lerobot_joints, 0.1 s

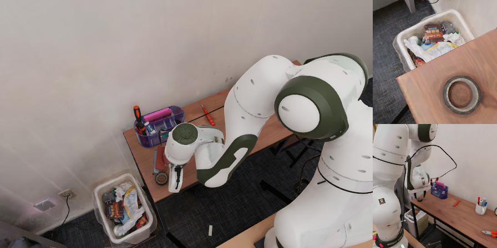R joints -17 21 35 -146 -54 171 52, 401 230 66, 10 18 -98, 86 -50 0, 67. Camera 41 357 1031, 47 -25 -85, -47 -88 0
{"j1.pos": -17.0, "j2.pos": 21.4, "j3.pos": 34.9, "j4.pos": -146.0, "j5.pos": -53.8, "j6.pos": 170.7, "j7.pos": 52.1, "grip.pos": 76}

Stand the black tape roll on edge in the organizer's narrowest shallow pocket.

{"j1.pos": -16.4, "j2.pos": 21.6, "j3.pos": 34.5, "j4.pos": -145.7, "j5.pos": -54.0, "j6.pos": 170.6, "j7.pos": 52.5, "grip.pos": 77}
